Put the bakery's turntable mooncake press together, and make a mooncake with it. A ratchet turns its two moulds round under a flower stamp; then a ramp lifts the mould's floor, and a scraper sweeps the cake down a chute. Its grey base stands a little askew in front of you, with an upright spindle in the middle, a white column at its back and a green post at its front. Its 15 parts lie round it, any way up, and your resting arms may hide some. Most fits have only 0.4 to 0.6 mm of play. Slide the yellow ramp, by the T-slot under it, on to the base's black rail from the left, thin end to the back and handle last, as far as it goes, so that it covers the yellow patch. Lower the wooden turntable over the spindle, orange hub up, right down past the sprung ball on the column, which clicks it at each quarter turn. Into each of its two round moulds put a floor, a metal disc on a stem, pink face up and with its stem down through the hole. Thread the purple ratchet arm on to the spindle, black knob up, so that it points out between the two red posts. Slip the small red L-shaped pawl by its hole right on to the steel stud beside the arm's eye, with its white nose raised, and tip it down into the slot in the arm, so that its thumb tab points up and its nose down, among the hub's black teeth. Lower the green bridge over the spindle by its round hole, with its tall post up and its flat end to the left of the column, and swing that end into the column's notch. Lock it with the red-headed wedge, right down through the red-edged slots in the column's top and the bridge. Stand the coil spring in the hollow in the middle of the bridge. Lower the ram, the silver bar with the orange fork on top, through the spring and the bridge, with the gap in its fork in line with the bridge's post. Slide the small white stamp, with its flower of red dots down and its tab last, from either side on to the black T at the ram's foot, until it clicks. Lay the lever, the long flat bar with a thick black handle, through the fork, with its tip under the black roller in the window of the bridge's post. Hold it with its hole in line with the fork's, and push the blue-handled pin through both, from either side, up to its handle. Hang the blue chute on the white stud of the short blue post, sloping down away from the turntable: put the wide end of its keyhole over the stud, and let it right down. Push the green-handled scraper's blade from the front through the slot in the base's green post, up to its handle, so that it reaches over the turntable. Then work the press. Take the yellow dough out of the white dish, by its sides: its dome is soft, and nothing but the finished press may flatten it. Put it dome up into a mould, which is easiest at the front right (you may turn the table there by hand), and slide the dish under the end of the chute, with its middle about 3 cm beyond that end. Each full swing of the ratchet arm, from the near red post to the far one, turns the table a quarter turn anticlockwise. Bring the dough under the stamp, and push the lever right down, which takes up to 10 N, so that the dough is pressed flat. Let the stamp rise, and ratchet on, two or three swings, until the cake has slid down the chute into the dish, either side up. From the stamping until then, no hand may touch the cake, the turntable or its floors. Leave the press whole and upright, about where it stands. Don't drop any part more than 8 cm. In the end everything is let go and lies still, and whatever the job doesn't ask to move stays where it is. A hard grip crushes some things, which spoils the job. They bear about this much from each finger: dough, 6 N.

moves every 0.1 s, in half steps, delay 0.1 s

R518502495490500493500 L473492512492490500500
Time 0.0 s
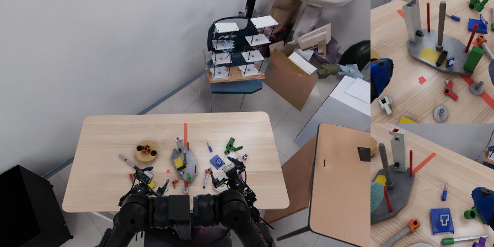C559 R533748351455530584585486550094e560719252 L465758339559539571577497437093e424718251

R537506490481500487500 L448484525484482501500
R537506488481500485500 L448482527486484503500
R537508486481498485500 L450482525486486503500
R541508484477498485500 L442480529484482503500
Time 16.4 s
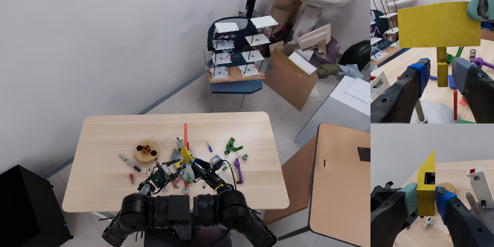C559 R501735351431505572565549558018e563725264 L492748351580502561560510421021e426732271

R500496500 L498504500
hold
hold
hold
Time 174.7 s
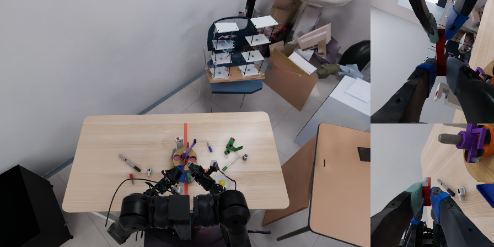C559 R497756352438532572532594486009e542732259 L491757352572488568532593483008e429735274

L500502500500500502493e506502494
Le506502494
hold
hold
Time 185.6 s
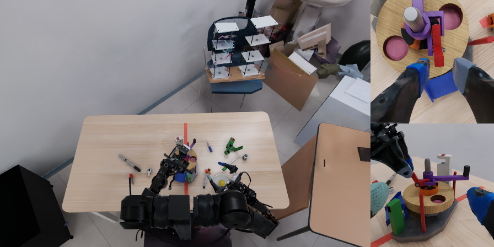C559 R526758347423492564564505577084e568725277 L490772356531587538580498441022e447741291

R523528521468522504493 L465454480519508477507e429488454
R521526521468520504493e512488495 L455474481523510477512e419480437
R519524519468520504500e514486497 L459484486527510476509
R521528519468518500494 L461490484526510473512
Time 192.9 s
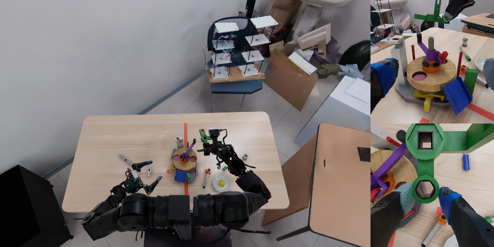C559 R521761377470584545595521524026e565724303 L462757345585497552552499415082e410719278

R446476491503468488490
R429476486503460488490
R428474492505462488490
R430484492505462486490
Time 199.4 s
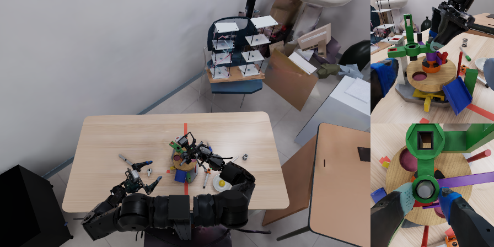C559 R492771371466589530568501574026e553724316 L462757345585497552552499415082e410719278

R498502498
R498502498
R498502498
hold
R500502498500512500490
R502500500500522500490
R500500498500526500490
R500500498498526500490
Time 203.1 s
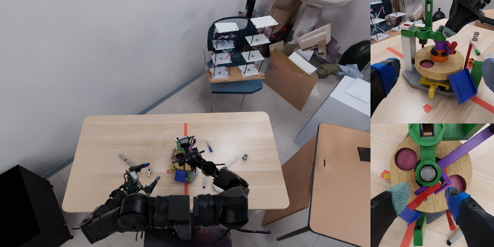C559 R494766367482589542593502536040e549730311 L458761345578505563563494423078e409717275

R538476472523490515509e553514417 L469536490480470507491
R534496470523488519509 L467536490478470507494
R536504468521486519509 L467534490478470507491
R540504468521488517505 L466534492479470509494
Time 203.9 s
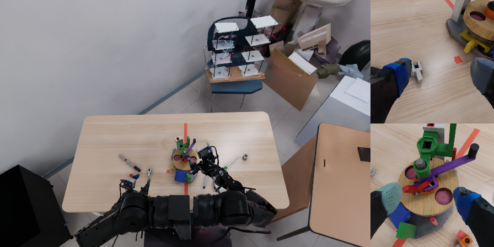C559 R504754361449555566582510556057e569724285 L442777341541535584591485462055e409712266

R540508468519488515507 L468534492480468507491
R538506470521488517506 L468534492480468505494
R538506472521488517508 L468534492480468505491
R536506472521486515505 L468534492478468507493
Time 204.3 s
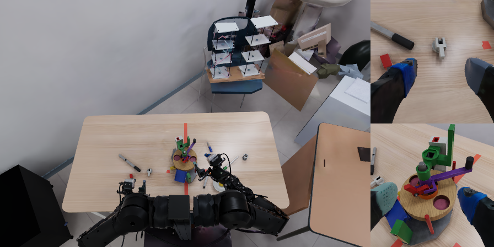C559 R510751357436533569575510565066e575717278 L435785339519550584598486486045e411714264

R535502476523486515507 L468534492480468507491
R535500478523488517506e497502488 L468532494482468507494
R533500480523488517512e492510492 L468530496482470505488
R527500484519492517510 L472526498484474505490
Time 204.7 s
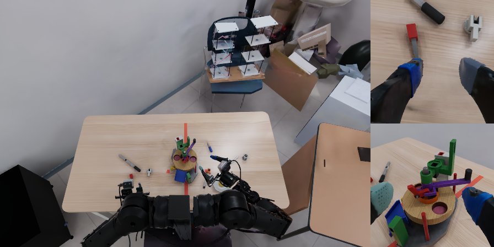C559 R517749352426512566567506574076e576715276 L428792336497564577599492510033e414717262

R521500489513494513506 L478520499490480503495
R512496493512494509500 L486518503494486502500
R508496494512494509500 L490518503494490502500
R506496494510496509500 L492514508496492502500
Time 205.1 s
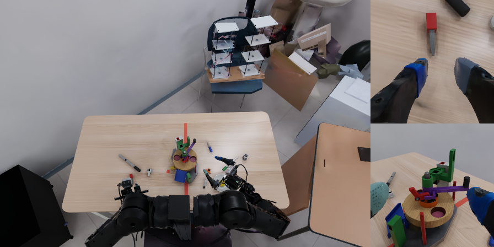C559 R521748350422499563563503578084e575717276 L423796336486569571597496523026e416720263

R506498496508496506500 L496516504496494500500
R504496496506496506500 L496514502496494500500
R504496496506496506500 L496514502496494500500
R504496494508496506500 L496514504496494500500
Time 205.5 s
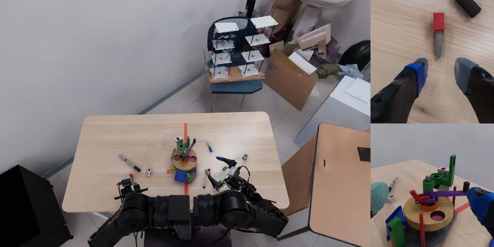C559 R523747349421492561561502579084e574718277 L422798337482570569596497527026e417722265

R502500498504498504500 L498510502
L502506498e510508495
R496498500e504498508 L504504496e508506492
Re504496508
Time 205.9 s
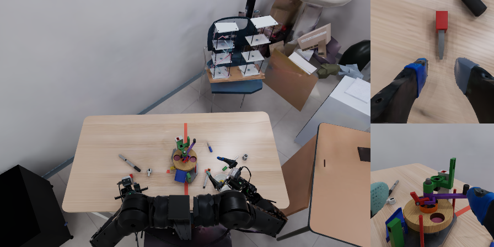C559 R523747348421490560560501580084e574719278 L421800338481571567596498529026e418724265

hold
R502496502
hold
hold
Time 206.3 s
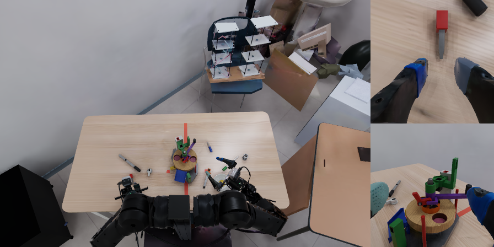C559 R523747348420489559560501580084e574719278 L421800337481571567595498530026e419724265

hold
hold
L497510514500502500500
L497518522
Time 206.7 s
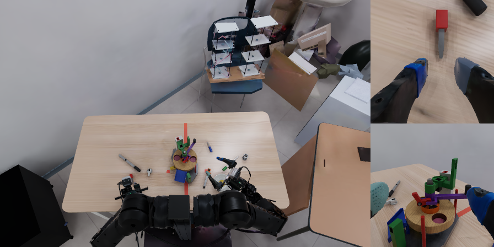C559 R523747348420489559560501580084e575718278 L421800338481572567595498530026e419724265

L497516522502502502500
L499516516
L499516514
L497512514
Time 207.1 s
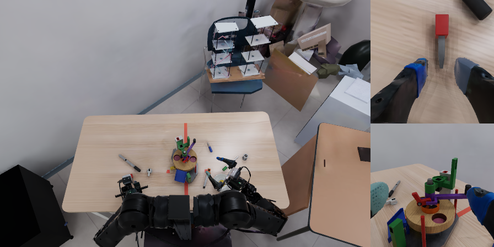C559 R523747348420489559560501580084e575718278 L420804341481571567596498529026e420727268

L499510510
L500510508
L499510510
L500508508
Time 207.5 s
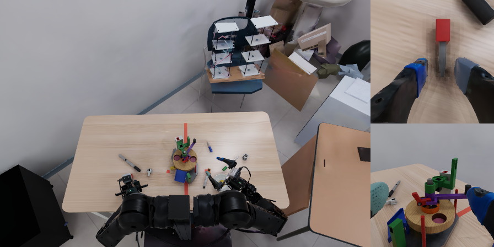C559 R523747348420489559560501580084e575718278 L420806343481571568596498529026e421728270

L500506506
L502506504
L504504504500502500475
L504500502500502500475
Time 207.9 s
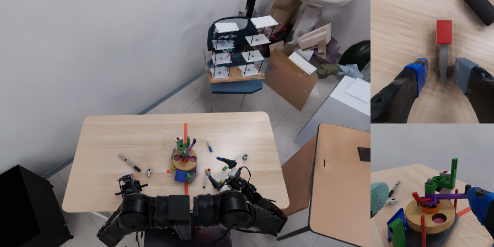C559 R523747348420489559560501580084e575718278 L419807344481571567596498529019e422729271

L502500502500500500489
L502500502500500500494
L502500500500500500494
L502500500500500500494
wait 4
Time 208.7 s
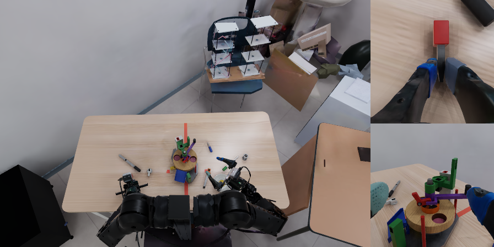C559 R523747348420489559560501580084e575718278 L420807344481571568596498528006e421729271

L506470500502504502494
L512442501504508502494
L508448504504508500494
L520460507508518504494
L536462506512530509494
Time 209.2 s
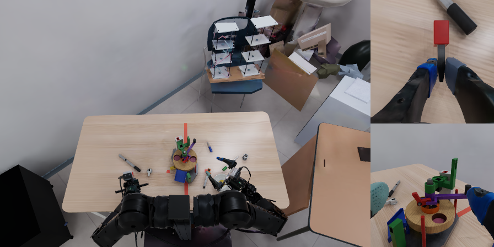C559 R523747348420489559560501580084e575718278 L422799345485570570597499523006e418725269

L548460505514536509494
L552460503514536507494
L552460503514536507494
L550462503512538509494
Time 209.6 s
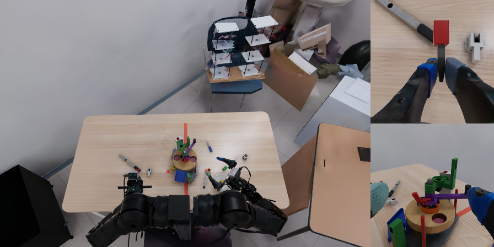C559 R523747348420489559560501580084e575718279 L431791346498562578600504500006e414721268

Re505494510 L550462503512538509494
Re505494510 L550460503514536509494
L552460503514536507494
L552462503514538507494
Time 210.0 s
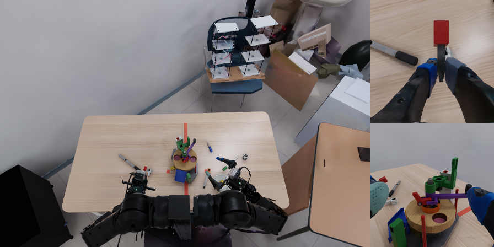C559 R523747348420489559560502580084e575718279 L440784348515556582596512475006e411717270

L550460503514538509494
L550458505514536509494
L552458507514536507494e492490508
L552460505514536507494e493492510
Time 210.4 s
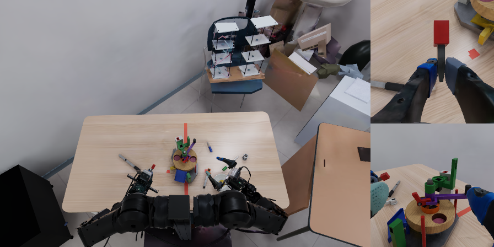C559 R523747348420489559560501580084e575718280 L450776348533550580585520452006e408714272

R490494501510490493493 L546458507514534509494
R480488503521480487493 L546458509516536509494
R476482507525478483488 L550460505514538509494
R475480509525478483491 L550460503514536509494
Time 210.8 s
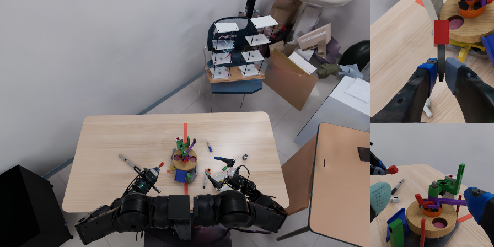C559 R520746348415489551552491585076e575718282 L460769350550545574569530434006e407712275

R476480507523476483488 L550458505514536509494
R475480509523476483491 L550460503514536509494
R475480509525476483488 L548458505516536509495
R475480509525476485491 L548460505514536509495
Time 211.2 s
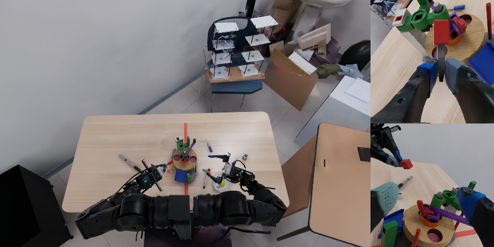C559 R514743348406493535535471589061e575718287 L471761351565542563548541422006e406712280

R475480509525478485488 L548460505514536507495
R473480510525478485491 L550458505514536507495
R473480508523478487488e500490538 L546460503514532507495
R477482509521482489492e500488534 L538464504514528505495
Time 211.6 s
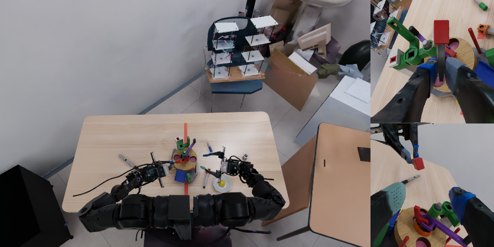C559 R509740348402500519517454587046e575717293 L480753352577542548525550417006e407714285

R484486507517484489500 L532474504510522505494
R492490506510492493500 L518484503506512502495
R492492504508494494491 L514488501504510502495
R490496499508492494491 L514490501504512504494
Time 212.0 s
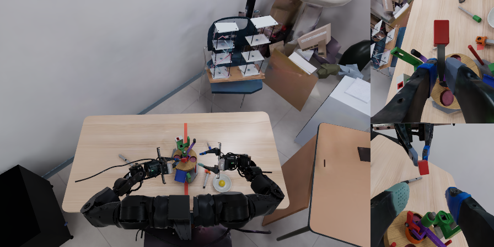C559 R507738349401504511506445583038e575716298 L486748353582541540512555418006e408716289

R490496501506492494495 L514488503504510502495
R490496501506492496500 L512490503504508502495
R490496499506492496500 L512492501504510502495
R490496499506494496500 L512490503504510502495e497488524
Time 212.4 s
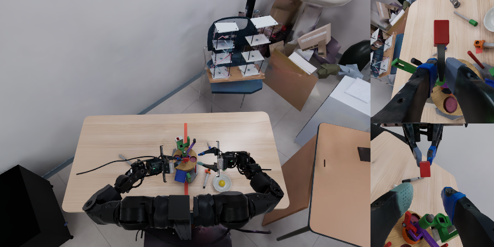C559 R505737349400508506500440580032e575715300 L489746353584542535505557418006e409717292

R492496500506494496500 L512490503504508502495e497486524
R492496500504496498500e503488514 L504494502502506502495
R494498500e503490512
hold
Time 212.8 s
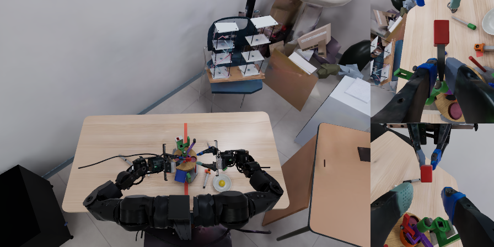C559 R504737349400509503497438579032e575715301 L491745353585542531500559419006e409716296

hold
hold
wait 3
R486506501500498502500
R476510503500496506500
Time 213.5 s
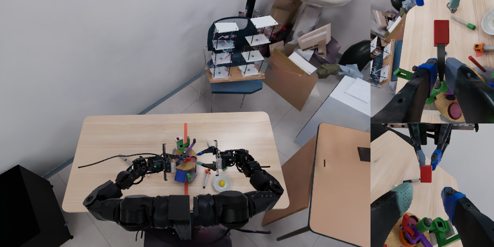C559 R504736349400509503496438578032e574714302 L491745353585542531500559419006e409716296

R478506501500496506500
R478502499
R478498499
R478498499
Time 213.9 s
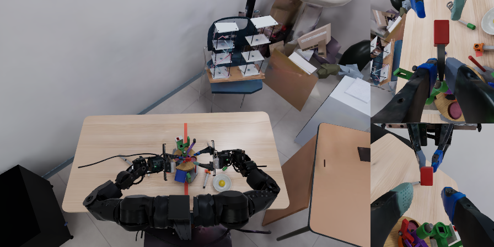C559 R500738349400508502497438579032e572716303 L491745353585542531500559419006e409716296

R482498499
R482498499
R482498499
R484498497
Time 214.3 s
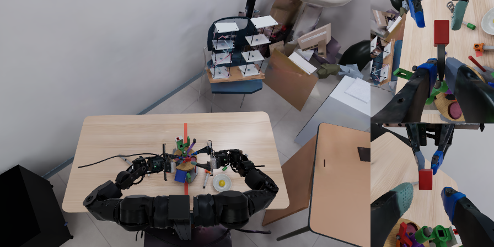C559 R498738350400508502497438578032e571717304 L491745353585542531500559419006e409716296

R488498497
R490498497
R492498498500500502468
R494498498500500502468
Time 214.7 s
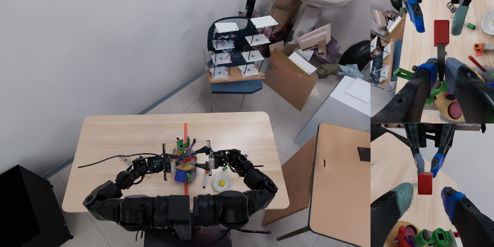C559 R496738350400508502497437578025e571717304 L491745353585542531500559419006e409716296

R496498498498498502483e502494506
R496498498498498502488e502494506
R498498498500498500488
R498498498500500502488
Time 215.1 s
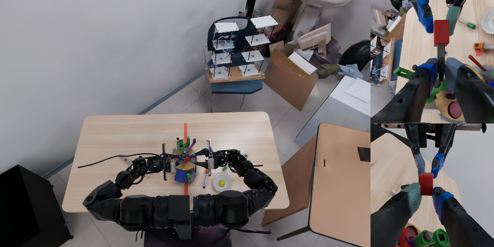C559 R496738350400508502497438578014e571717305 L491745353585543531500559419006e409716296

R498498498
hold
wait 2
L500500500502500500514
L500500500500500500514
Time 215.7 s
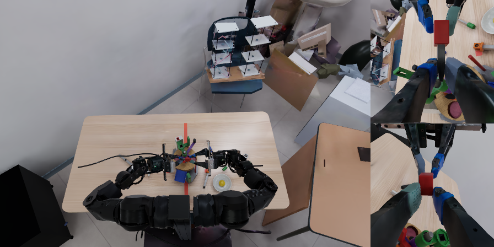C559 R496738349400507502497438579014e571717305 L491745353585543531500559419008e409716296

L500500500500498500510
hold
hold
hold
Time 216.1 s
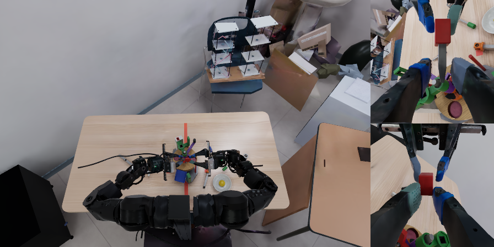C559 R495738349400507501497438579014e571717305 L491745353585543531500559419019e409715295

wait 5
R495502512490510493490 L475488491
R491504523481522487490 L449478483498500498500
R491504523479526487490 L439486486495494486510
R495508522477526487490 L442500491487490475509
R495510522475524487490 L448518495484488473514
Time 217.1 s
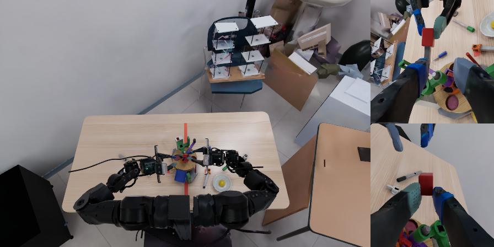C559 R493739355402515516506448585014e572717303 L483741350588536531506556418025e404708290

R493508522475524487490 L454520501484486471510
R493508522477524487490e508488502 L458522502482488471515
R491506520477524489490e508486506 L456522501482488471510
R495506524479524485490 L458524500482486471514
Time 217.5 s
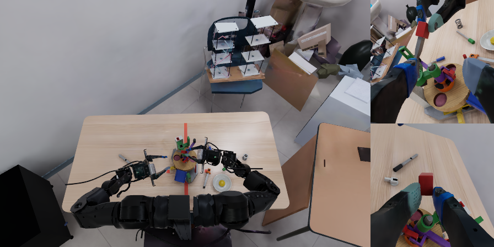C559 R491741361409529529518464592014e573717302 L475744349592519535524543413044e403707287

R492500528481524487490 L462524498482486469510
R490500527481524487490 L462522498484488469515
R486498527479524489490 L460522500482488469510
R484496527479524489490 L460524498482488469514
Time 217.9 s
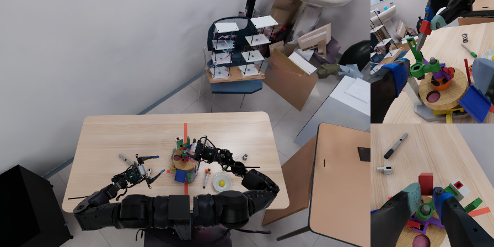C559 R491744367420545540533477592014e572717304 L468747349591502542540526412062e405710285

R484494527481524489490 L462524498482488469510
R482492527481524489490 L462524498482488469515
R482494527481524489490 L462522498482488469510
R482492529482524491490 L476516499487494483505
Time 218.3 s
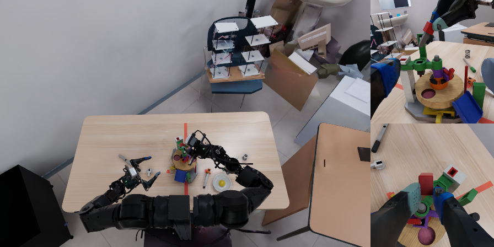C559 R490746373434560545549488586014e567719309 L461750349586487550551505414080e407715284

R482494529480524491490 L492510498494498496500
R482496529479524489490
R482496529481524489490
R480494529481524489490
